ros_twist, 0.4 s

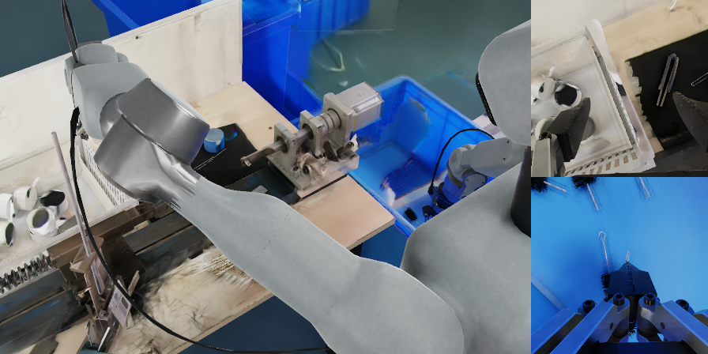R 433 -459 -310, 8 16 -98, -62 -77 -17, 1. L 749 248 214, 47 -11 -88, -32 -95 -5, 74. Camera -205 541 1077, 56 -40 -72, -58 -81 0

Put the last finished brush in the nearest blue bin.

right_twist: {linear: {x: -0.014, y: -0.002, z: -0.036}, angular: {x: -0.01, y: 0.00, z: 0.00}}
right_gripper: {position: 0.000}
left_twist: {linear: {x: 0.000, y: 0.000, z: 0.000}, angular: {x: 0.00, y: 0.00, z: 0.00}}
left_gripper: {position: 0.075}
